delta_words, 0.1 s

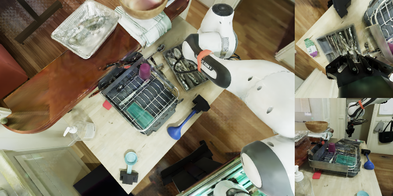R 243 744 406, 0 100 -1, -99 0 -13, 22. Camera 915, 0 97 26, 100 0 0

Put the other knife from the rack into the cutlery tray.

R left 32 up 14 near 24 tipaway 1 cw 10 tipleft 1 close 1
